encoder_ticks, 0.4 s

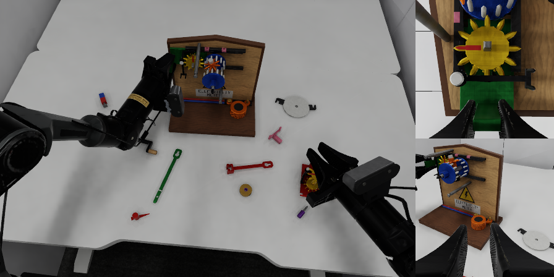R joints -14 70 -10 -56 -58 27, 285 -219 218, 84 52 -17, 53 -85 0, 18. L joints -24 121 -60 -6 -59 94, 514 99 182, 95 -32 0, 0 0 -100, 18. Camera 16 -43 702, 50 5 -87, 10 -99 0
1887,2847,1930,1410,1383,2358,18,1780,3426,1369,1980,1377,3118,18

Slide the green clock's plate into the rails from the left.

1887,2847,1930,1410,1383,2358,19,1766,3430,1358,1964,1384,3128,0
